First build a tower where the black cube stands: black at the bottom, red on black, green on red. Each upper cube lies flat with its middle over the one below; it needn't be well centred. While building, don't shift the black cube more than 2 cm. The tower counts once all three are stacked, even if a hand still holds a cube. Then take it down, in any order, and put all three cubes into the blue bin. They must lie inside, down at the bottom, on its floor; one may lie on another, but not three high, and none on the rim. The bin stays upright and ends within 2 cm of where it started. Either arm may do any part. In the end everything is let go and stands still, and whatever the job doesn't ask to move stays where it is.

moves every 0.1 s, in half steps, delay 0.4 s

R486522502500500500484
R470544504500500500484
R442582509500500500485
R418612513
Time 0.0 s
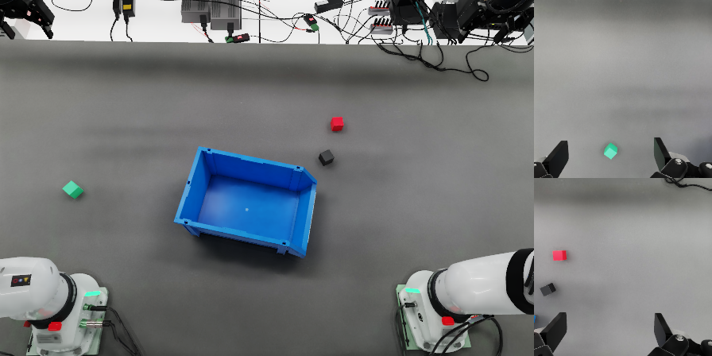C566 R631649407498600501600502502090e630593287 L356660414498600495600502504090e364596299

R400634513
R392644513
R392646511
R394644511
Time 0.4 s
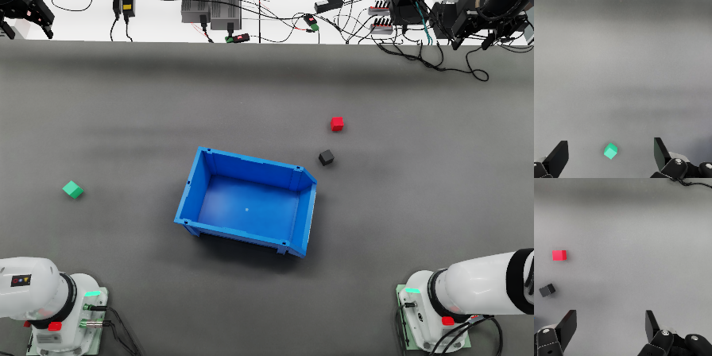C566 R630653407498600501600502503074e630593287 L356660414498600495600502504090e364596299

R396642511500502498500
R398642513
R400642515
R402644517
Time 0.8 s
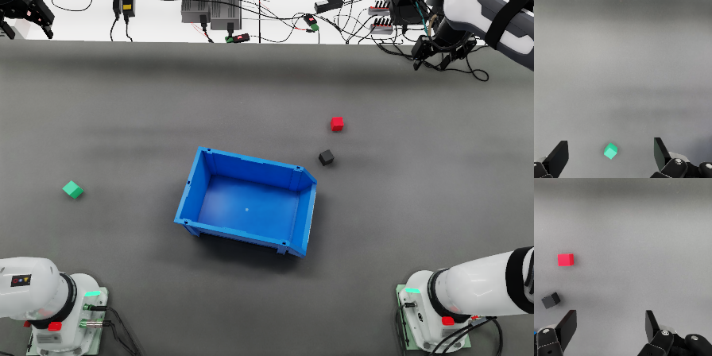C566 R615674410498600500600502504074e628594290 L356660414498600495600502504090e364596299

R404644517
R404644519
R406644519
R406644521500502494500
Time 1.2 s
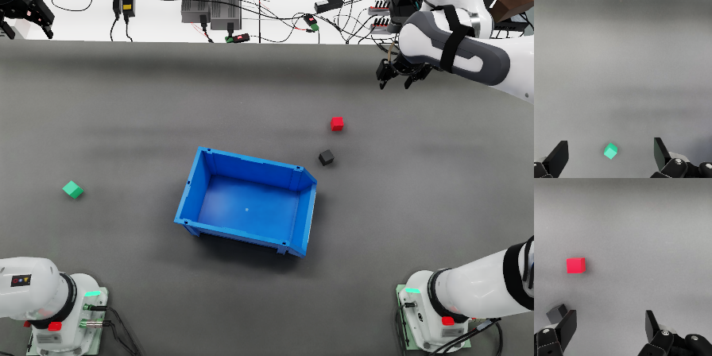C566 R598699411498600500600502504074e624597299 L356660414498600495600502504090e364596299

R414634521
R420624525
R438602529
R454584530
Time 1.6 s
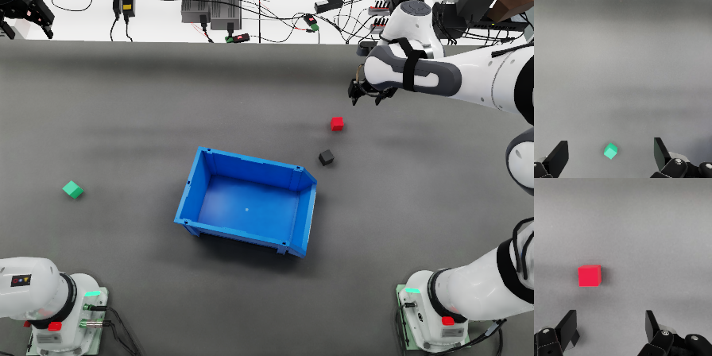C566 R585719412498600499600502503074e619602309 L356660414498600495600502504090e364596299

R474548526
R486520522
R492500518
R494490516
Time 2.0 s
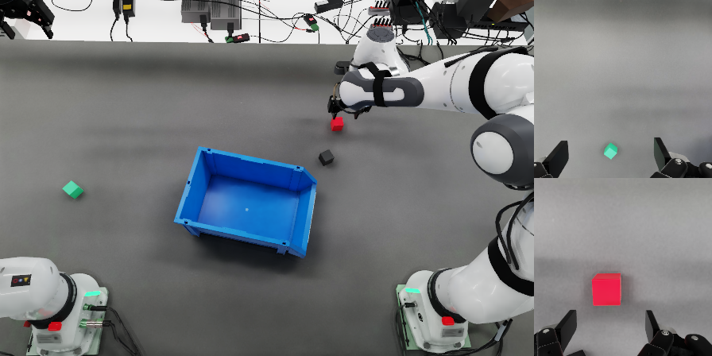C566 R573741413499600498600501503074e613611320 L356660414498600495600502504090e364596299

R494490514
R494492508
R496496502
R498500498
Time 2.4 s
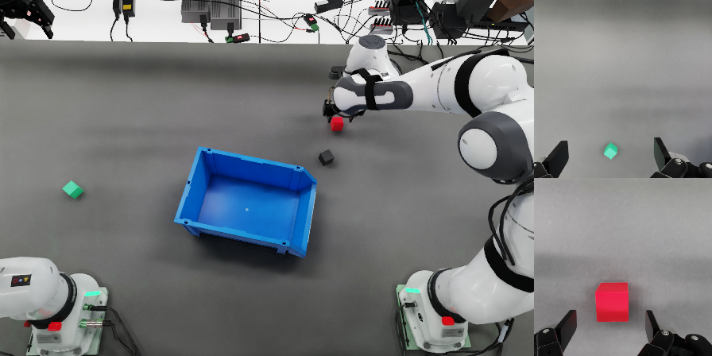C566 R571747414499600498600501503074e611615323 L356660414498600495600502504090e364596299

hold
hold
hold
R504526496500498500500
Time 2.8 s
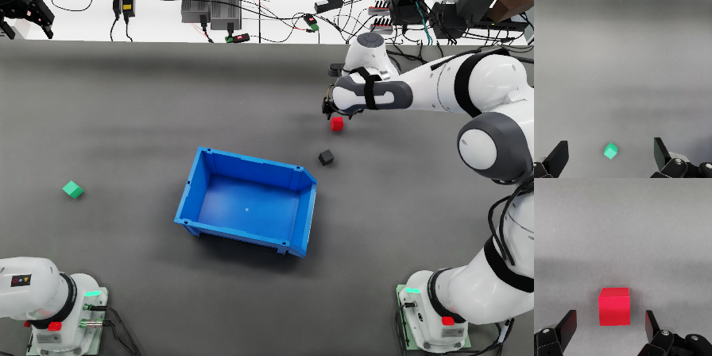C566 R570745416500600500600500502074e611615323 L356660414498600495600502504090e364596299

R504548494
R504570496500496500500 L498520484500502500484
R504584498 L494538468500504500484
R504564500 L489572438502510500485
R504540502 L485594410502516500500
R504514504 L479608382504524498500
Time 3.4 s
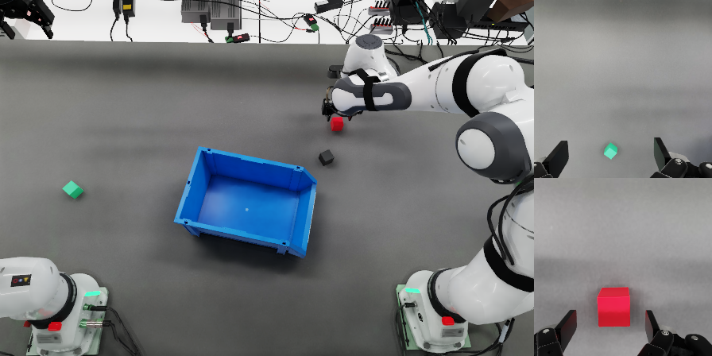C566 R570748415501600499600499503074e610617324 L356660414498600494600502504090e364596298

R504498508 L479614364504528498500
R504494508502498502460 L480616358506534498500
R504494508502498502460 L484616358508536496500
R506496506502498502460 L485614362508542496500
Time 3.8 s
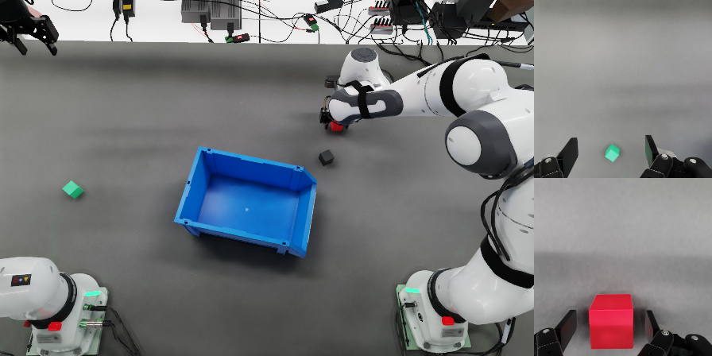C566 R570758414501600498600499504074e609621328 L355671410498600493600502499074e364595295

R506496502502498502460 L487612368508544494500
R506498500500498500461 L487610372508544494500
R506498498500498500463 L487610376508544494500
R504498496500500500463 L489610378508542494500
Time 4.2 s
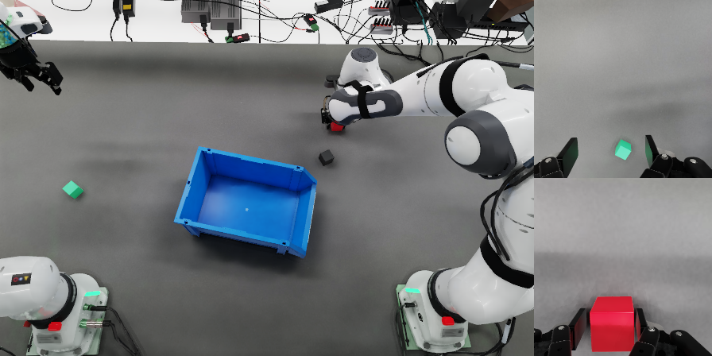C566 R570758415500600499600500504048e609621328 L351690393497600494599502483074e365591282

R502498496500500500463 L489612380508540494500
R500472494 L489614382508536496500
R500446494 L489614384508532496500
R496422480500496500490 L489608394508526496500
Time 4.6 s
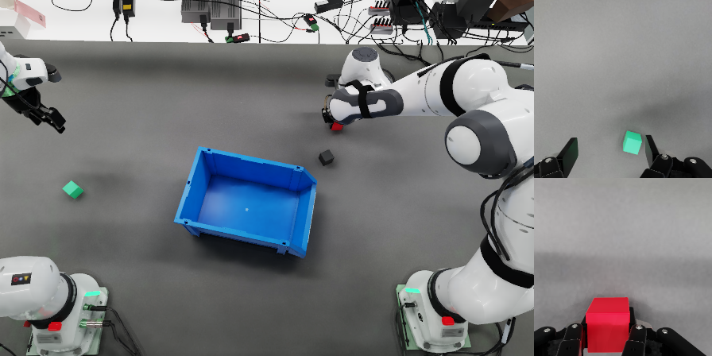C566 R570757416500600500600500504037e609621328 L349709377498600495592500462074e365589273

R492408460498492500490 L489600404508522498500
R479408418496480500490 L489582428506516498500
R467414382496468500490 L491572448504510500500
R458428352496456500490 L492548474504506500500
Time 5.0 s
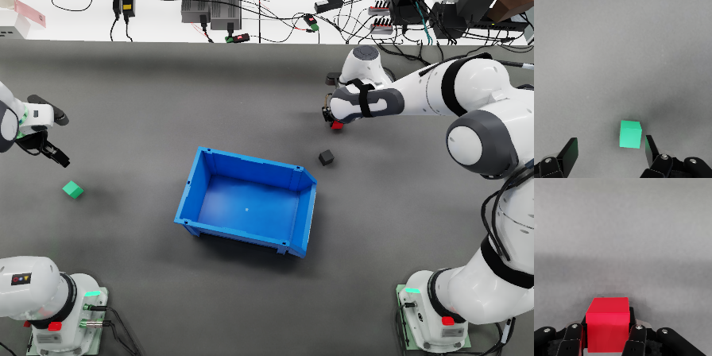C566 R570756416500600500600500505037e609620328 L347726362499600496585499447074e365589270

R456436336496448500490 L492528490
R460452338498454498490 L492514498
R466464348500462498490 L492504500
R475490382502474498490 L492500502
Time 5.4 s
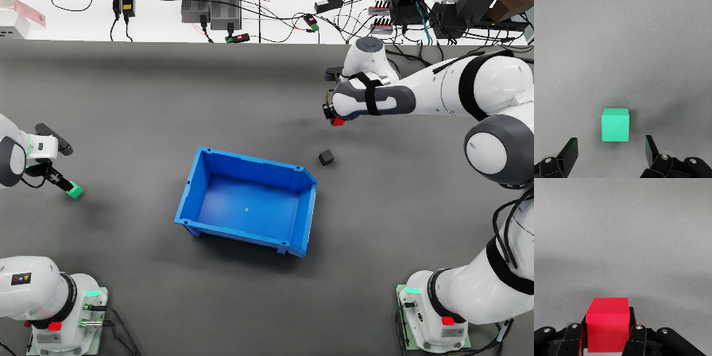C566 R567743409500600501599500516037e611611319 L346741349500600499580499441074e364589271

R483514412502484500490 L492500502
R493518448502492500490 L494500500
R496514474
R498504490
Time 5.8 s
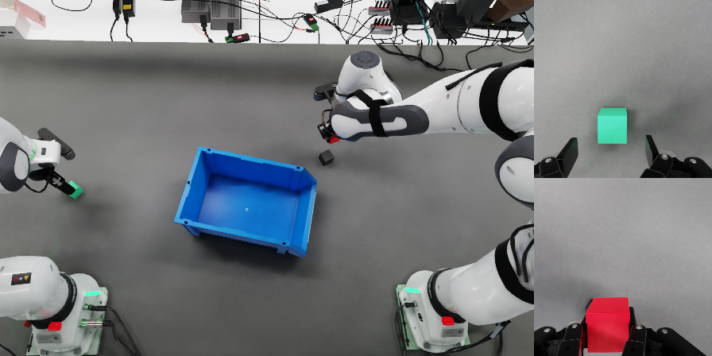C566 R560736388500600499593500538037e613602307 L346743348500600499580500440074e363589274

R496496498
R494496498
R494496498
R496496498
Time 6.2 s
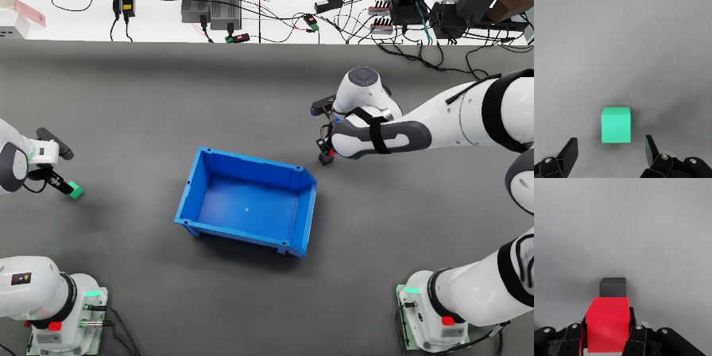C566 R559738380500600499591500542037e613600303 L345743349500600500579500439074e363589274

R496496496
R498496496
R498496498
hold
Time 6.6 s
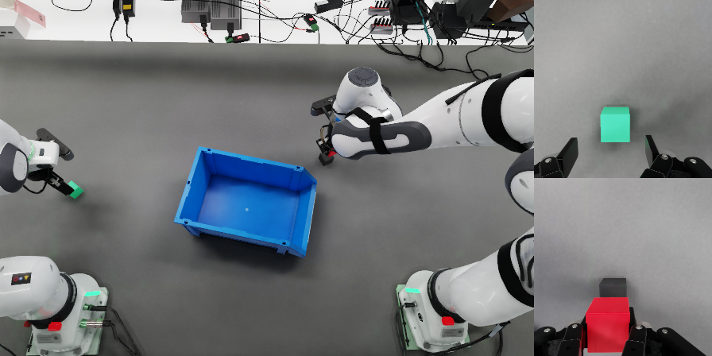C566 R559738380500600499591500542037e613600302 L345744348500600500579500439074e363589274

hold
hold
hold
hold
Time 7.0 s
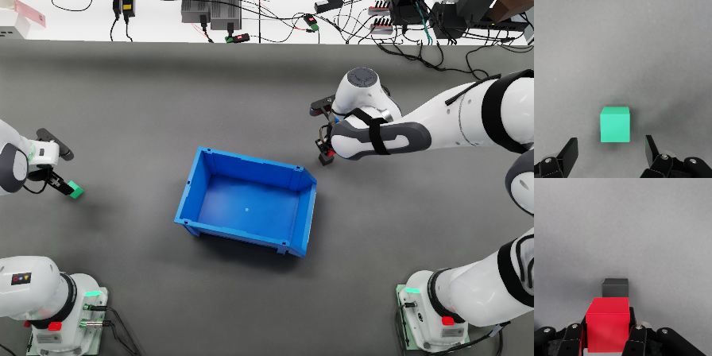C566 R558738379500600500590500543037e613600302 L345744348500600500579500439074e363589274

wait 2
R498516506 L506526504500502500500
R496530512 L510552508
R494546514 L512574508
R492560516 L514590506496504500500
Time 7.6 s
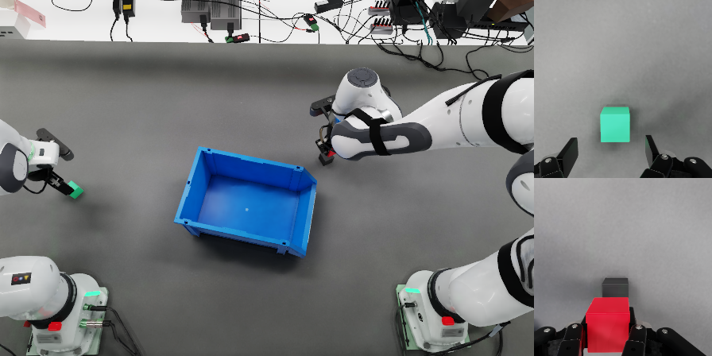C566 R558738379500600500590500543037e613600302 L345744348500600500579500439074e363590274

R492564514 L514574504494504500500
R494562512 L512550506494504500500
R496552510 L510526512
R496542508 L508508518
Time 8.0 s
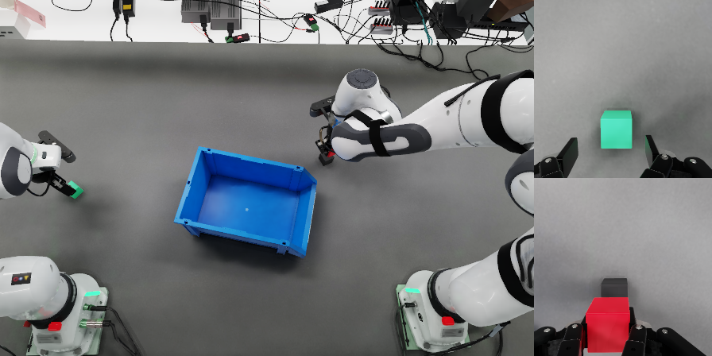C566 R559739379501600500590499543037e613600302 L345747349500600502579501439074e362590278

R496530510 L508502516500502500460
R494522510 L510502514500502500460
R494518510 L510502508500502500460
R494518510 L506504504498500500460
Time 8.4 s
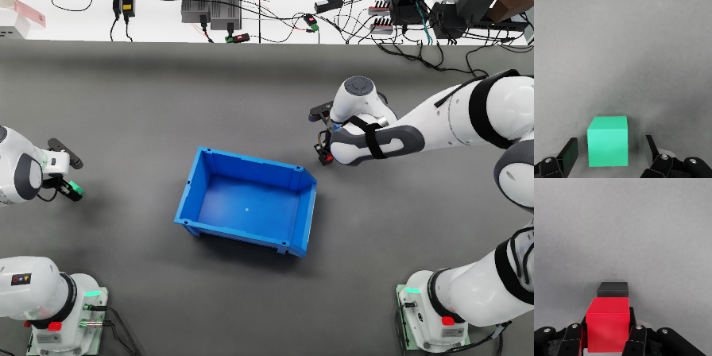C566 R559746379500600500590500543037e611602306 L345756348500600500579500438074e361593289

R496518510 L504504502498500500460
R496518510 L500506500498498500463
R496514510 L500504498498498500463
R494508508 L500504498498498500463
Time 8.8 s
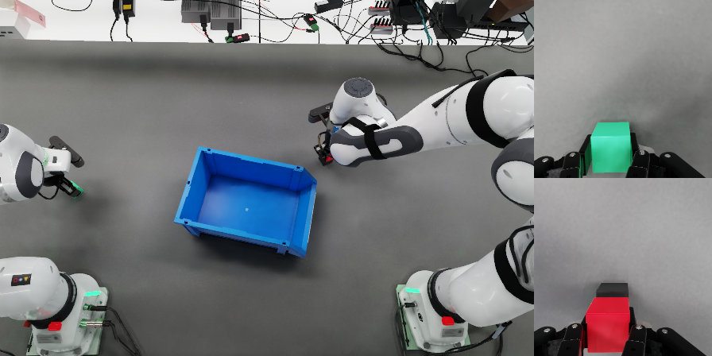C566 R559747379500600500590500543037e611603307 L346755349500600501578501438043e361593290

R496504506 L500504498
R496504504 L500504498
R498504500 L500504498
R500506498 L500504498
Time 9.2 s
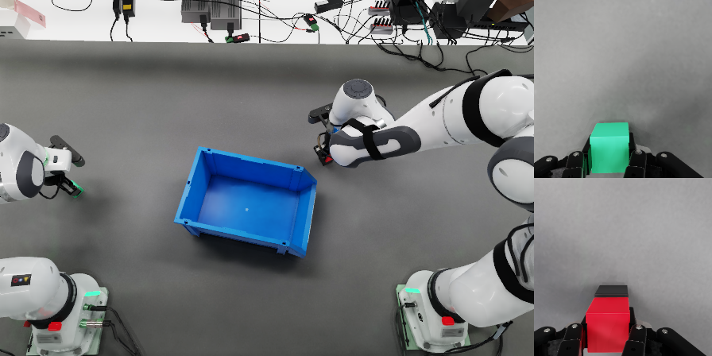C566 R559748380500600500591500542037e611604308 L347755350500600501578501437037e361593290

R502504496 L500504498
R502504496 L500504498
R502504496498500500537 L500504498
R502504496498500500537 L500504498
